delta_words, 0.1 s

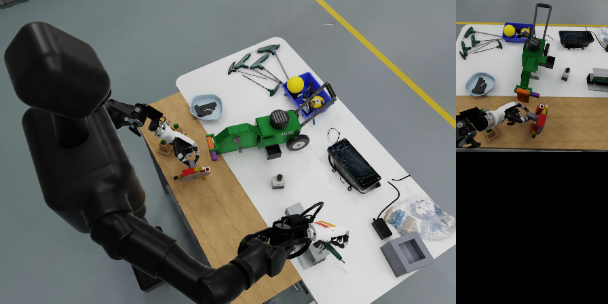R 302 1092 303, 12 99 -12, 77 -1 64, 14, tips -40 131 183, -44 170 202, -47 126 145, -65 132 133, -87 137 128. L -134 1165 629, 49 16 -86, 70 51 50, 24, tips 36 108 196, 39 168 208, 41 119 149, 61 124 139, 84 127 136. Camera 1270, 0 86 50, 100 0 0

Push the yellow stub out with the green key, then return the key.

R down 6 tipaway 0 close 14t500500500i500500500 L right 0 tipaway 0 close 24t500500500i500499500r500500500
